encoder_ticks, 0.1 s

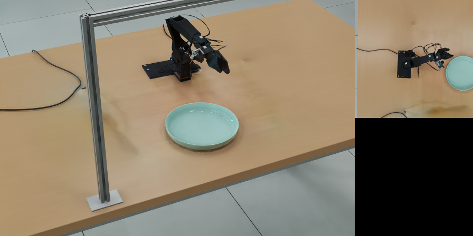R joints 71 -28 46 -2 -152, 149 41 102, 85 26 -46, 46 -78 42, 30. Camera 1295 -588 880, -75 33 -58, 40 92 0
2853,1727,2566,2029,321,30

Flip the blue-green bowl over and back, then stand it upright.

2947,1781,2499,2155,507,31
